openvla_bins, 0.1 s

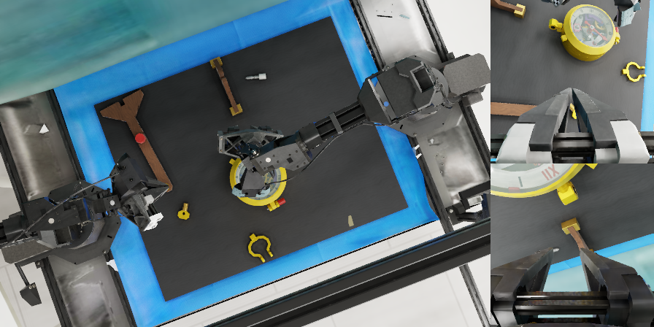R -1 -80 1257, -16 -36 92, -99 2 -17, 27. L -183 54 1141, 68 -19 71, 54 78 -30, 0. Camera 1361, 0 -8 -100

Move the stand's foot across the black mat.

121 108 132 123 136 110 125 120 129 131 139 131 135 0
